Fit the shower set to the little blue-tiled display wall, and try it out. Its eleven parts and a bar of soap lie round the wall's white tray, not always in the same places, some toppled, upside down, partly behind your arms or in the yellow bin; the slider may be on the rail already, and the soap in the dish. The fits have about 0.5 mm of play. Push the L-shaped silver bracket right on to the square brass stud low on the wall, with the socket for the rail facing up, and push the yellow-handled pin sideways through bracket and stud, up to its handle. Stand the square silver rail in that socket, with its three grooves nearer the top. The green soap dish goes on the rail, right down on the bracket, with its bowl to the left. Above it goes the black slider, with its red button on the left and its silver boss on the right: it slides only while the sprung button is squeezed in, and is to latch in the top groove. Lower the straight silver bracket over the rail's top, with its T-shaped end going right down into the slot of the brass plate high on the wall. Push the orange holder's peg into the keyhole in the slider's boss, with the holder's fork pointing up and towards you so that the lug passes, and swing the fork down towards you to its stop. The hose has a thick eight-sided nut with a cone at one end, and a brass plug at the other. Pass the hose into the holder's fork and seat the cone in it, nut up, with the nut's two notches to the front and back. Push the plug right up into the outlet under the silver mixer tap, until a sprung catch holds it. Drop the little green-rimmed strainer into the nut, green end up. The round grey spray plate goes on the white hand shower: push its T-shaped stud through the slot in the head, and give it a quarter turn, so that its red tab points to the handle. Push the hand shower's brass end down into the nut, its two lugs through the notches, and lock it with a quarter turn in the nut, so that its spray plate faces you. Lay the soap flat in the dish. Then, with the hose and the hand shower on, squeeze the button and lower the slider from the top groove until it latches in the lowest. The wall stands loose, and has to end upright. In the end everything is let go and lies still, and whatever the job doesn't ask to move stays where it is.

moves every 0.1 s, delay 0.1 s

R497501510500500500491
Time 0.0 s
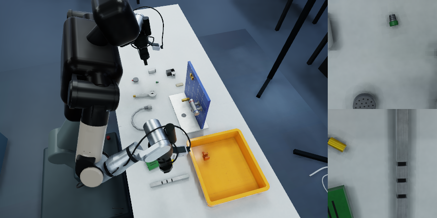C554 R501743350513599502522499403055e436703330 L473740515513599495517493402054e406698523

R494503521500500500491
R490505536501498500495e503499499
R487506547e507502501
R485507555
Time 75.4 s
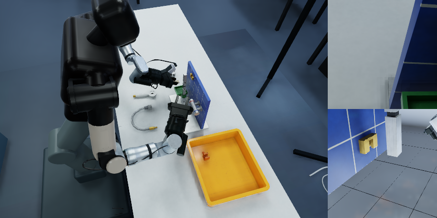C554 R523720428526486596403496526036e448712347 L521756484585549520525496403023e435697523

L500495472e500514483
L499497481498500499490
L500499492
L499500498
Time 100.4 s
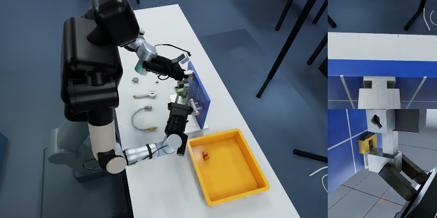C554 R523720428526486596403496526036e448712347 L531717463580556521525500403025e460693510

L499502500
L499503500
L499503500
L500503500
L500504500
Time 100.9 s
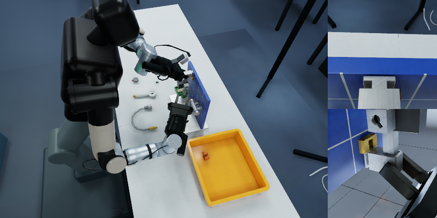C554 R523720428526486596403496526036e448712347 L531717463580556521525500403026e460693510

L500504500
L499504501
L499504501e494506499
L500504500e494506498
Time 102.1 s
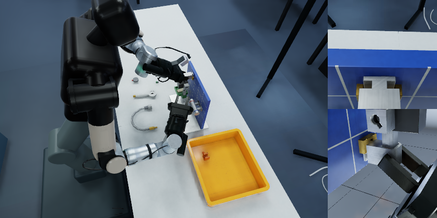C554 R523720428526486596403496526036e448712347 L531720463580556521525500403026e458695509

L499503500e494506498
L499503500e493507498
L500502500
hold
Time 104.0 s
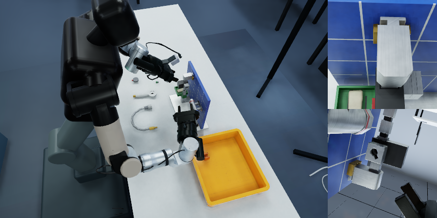C554 R527728418500512599405531497048e466704339 L515722464572568518524499403046e451700510

R514517471477481476500 L470542526494498522500
R515517471478481476500 L469537527494498523500
R514518471478481477500 L467534529494498524500
R514517471477481477500 L466526530493498525500
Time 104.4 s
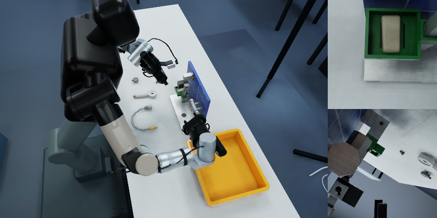C554 R533736405484548586427554457048e481694335 L501740474544589511526499403046e440699518

R514517471477481476500 L465521531493498526500e492476528
R514517471478480476500 L465512532493497527500e498469530
R514517471478480476500e506490497 L466504534493497527500
R515517472477481476500e502493495 L472498528494498522500
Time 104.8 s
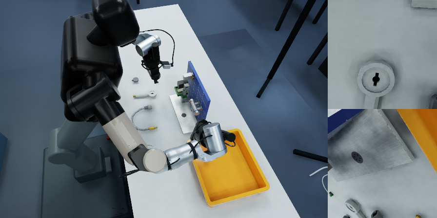C554 R539744392486580559465551422048e488686332 L485748486504600500528499404046e436691528

R514516472478481476500 L476496524496498518500
R514516471478480476500 L483497517497499513500e504476515
R513517471478481477500 L489498512498499509500e506474515
R510515476481484481500 L496498508500500504500
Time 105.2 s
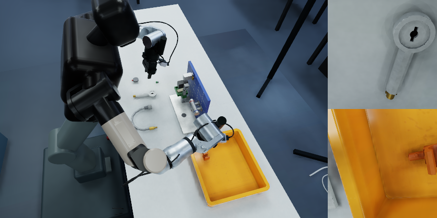C554 R545751379506596526505526404048e487683329 L476747494480598493530500405046e436684534

R508513480484486484500 L499499503
R506509487489490489500
R503506491493494493500 Le505484507
R501502496497497496500 Le505484507
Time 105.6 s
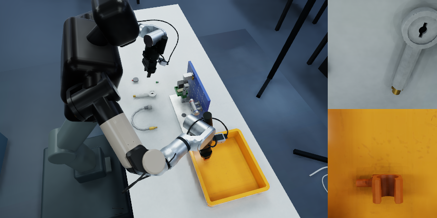C554 R549756371523597508525502403048e485682326 L475747495477597493530500405046e437681535

L501498503
hold
hold
hold
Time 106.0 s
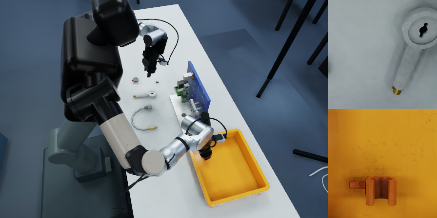C554 R549756371525596507527500404048e485682326 L475746495478597494530501405046e438678536

hold
hold
hold
hold
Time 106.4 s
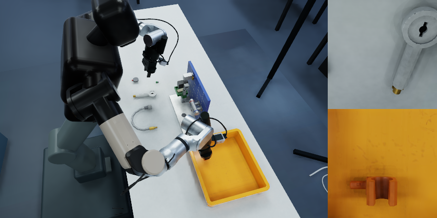C554 R549756371525596507527500404048e485682326 L475746495478597493530501405046e438678537

hold
R503508501
R505516501
R506525503
R508531504500501501500
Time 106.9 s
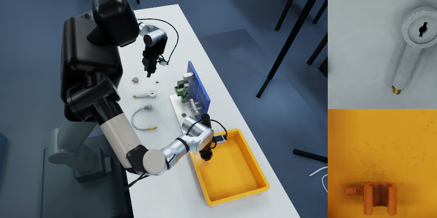C554 R550761371526596507527500404048e485684328 L475746495478597493530501405046e438677537

R508531504
R508527503
R506520502
R503515502
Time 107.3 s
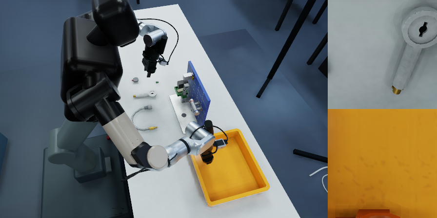C554 R553773372525597507526500403048e487689335 L475746495478597493530501405046e438677537

R502507502500501500460
R501502501500500500460
R501500501500500500467
R500500500500500500472
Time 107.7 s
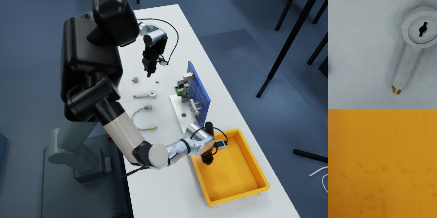C554 R554776372525597506526500403030e487691337 L475746495478597493530501405046e438677537

R500500501500500500472
R500500501500500500472
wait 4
R500489500
R500479500
R501463499
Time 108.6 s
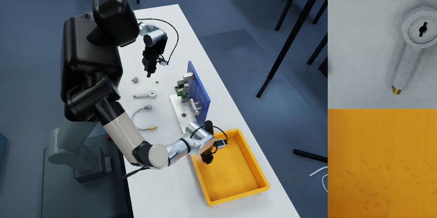C554 R554773373525597507526500403030e487690336 L475746495478597493530501405046e438677537

R498452500500501500490
R487453510500507499490
R473461520500513499490
R461478529500515500490
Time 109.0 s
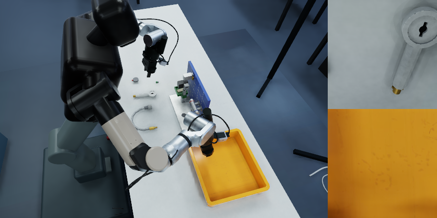C554 R550755376526597504517500401030e487685330 L475746495478597493530501405046e438677537

R458489531500518500490
R454503534501518501490e488529519
R455511533500518500490e487532525
R455521533500517501490
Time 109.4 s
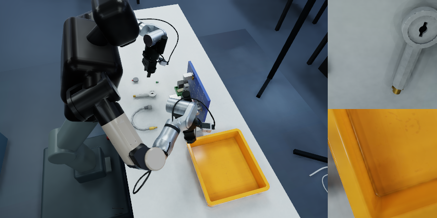C554 R533752389526596497488500401030e484692335 L475746495478597493530501405046e438677537

R458527532501516500490
R461531528500515500490
R463534525500514501490
R475533516500509501490
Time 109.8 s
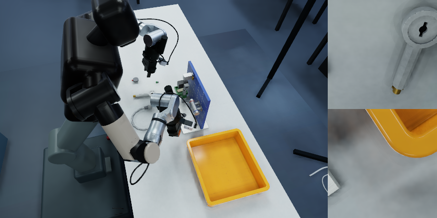C554 R516763402525596491464501407030e477703347 L475746495478597493530501405046e438677537

R485531509500505501490e493507511
R494523502e498502505
R498517500
R501509499
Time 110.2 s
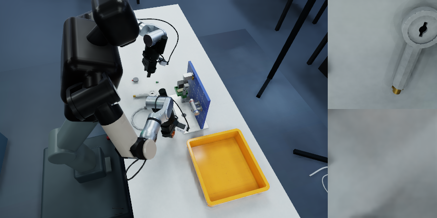C554 R511774405524597490457501410030e474707352 L475746495478597493530501405046e438677537

R499503499
hold
hold
R500500500500500501514
R500500500500500501512
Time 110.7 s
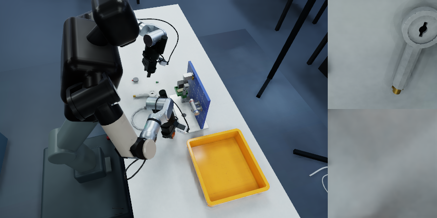C554 R511776405524597489457501410030e473708352 L475746495478597493530501405046e438677537

R501500500500500500509
hold
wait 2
R497491501
R495482502
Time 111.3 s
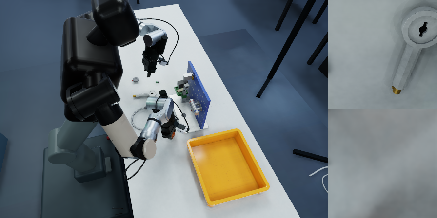C554 R511775405523597489457500410040e474707352 L475746495478597493530501405046e438677537

R494475502501495499500
R494471500501490498500
R496483495501476495500
R497497492502463492500
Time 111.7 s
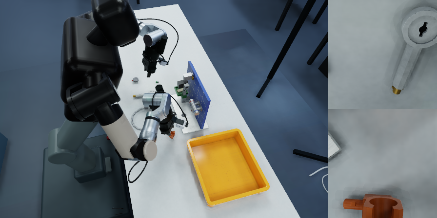C554 R509765406527596494470502405040e475705347 L475746495478597493530501405046e438677537

R496503487502460492500
R496502487503461492500
R497501487503461492500
R496502487502460492500
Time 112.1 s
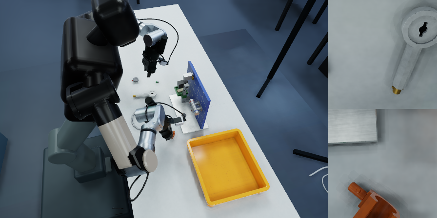C554 R508765403536592518530507405040e476693330 L475746495478597493530501405046e438677537

R496502487502462492500
R496502487502463493500
R498502488501469494500
R500501490501475494500e504479491
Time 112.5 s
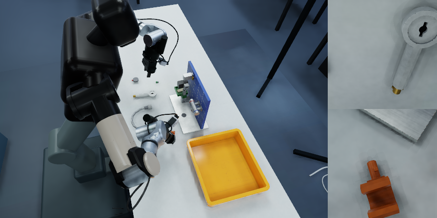C554 R506766399529586541577504437040e478678318 L475746495478597493530501405046e438677537

R499501493501482496500e502487495
R499502493500490498500
R500500497500495499500
hold
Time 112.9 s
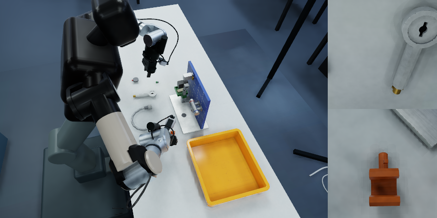C554 R505766396523584548590500457040e480672316 L475746495478597493530501405046e438677537

hold
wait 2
R502505505504500499500
R505509510508500497500
R507517515509500497500
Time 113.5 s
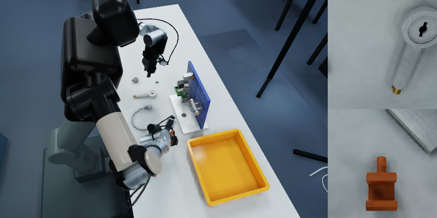C554 R507767397525582552591500458040e479674317 L475746495478597493530501405046e438677537

R509522518508500497500
R507519516504500498500
R504515512
R503507507500500500460
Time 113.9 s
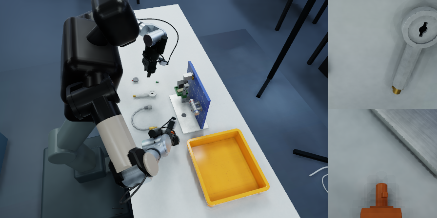C554 R510775404527577558591500457040e476683320 L475746495478597493530501405046e438677537

R500501503501500500460
R500500500500500500476
R500500500500500500478
R500500501500500500478
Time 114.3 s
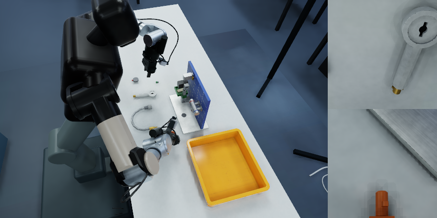C554 R510776405527576559591500458024e477684322 L475746495478597493530501405046e438677537

R500500500500500500478
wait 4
R500490500
R500480500
R503466504500499498490
R504457506500498495490
R508451512500494489490
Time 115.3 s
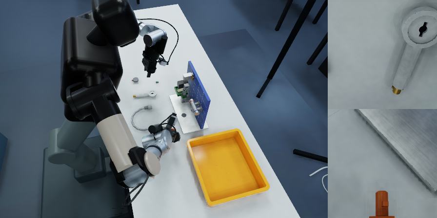C554 R510766405528576558591498459024e478679319 L475746495478597493530501405046e438677537

R510451516499491485490
R512449519499491484490
R513449519499491483490
R514454521499489481490
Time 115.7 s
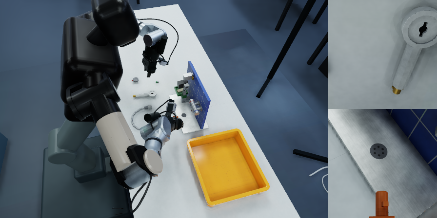C554 R515746412537571561593478470024e481672317 L475746495478597493530501405046e438677537

R514458523499488480490e505498503
R515464524499488478490e505505505
R515470526499488477490
R516482528499486476490
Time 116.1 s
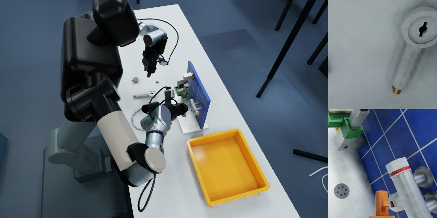C554 R522729421546559566584448487024e484671319 L475746495478597493530501405046e438677537

R517492529499485475490
R517506527498487475490
R516514527498487477490
R510517524498490483490
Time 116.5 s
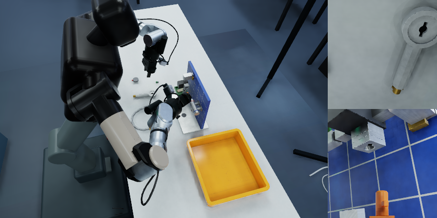C554 R529727433551542575560420505024e485679325 L475746495478597493530501405046e438677537

R507514523499492486490e494527519
R501507521500496493490
R498503516
R498499510
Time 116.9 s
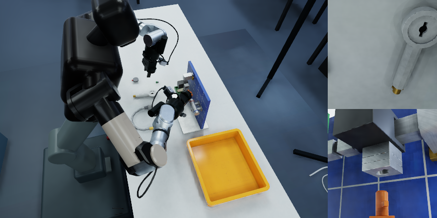C554 R531732442550535579545411511024e484689331 L475746495478597493530501405046e438677537

R499500504
hold
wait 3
R499500501
R499500501499499500490
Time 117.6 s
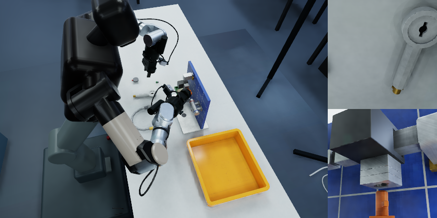C554 R531732443550535579545411511024e485689333 L475746495478597493530501405046e438677537

R498499502
hold
R498500502
R499500503
